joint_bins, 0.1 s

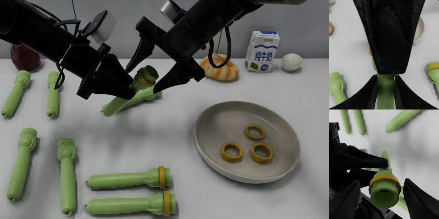R joints 26 127 -103 45 63 8, 395 21 150, -5 68 -73, -4 -74 -68, 56. L joints -12 124 -87 -61 64 114, 398 53 119, -5 -79 -60, -100 5 2, 19. Camera 10 -10 429, 73 -1 -68, 0 -100 1

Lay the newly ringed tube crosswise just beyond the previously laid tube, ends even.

124 123 129 126 133 128 145 127 126 130 132 126 126 15
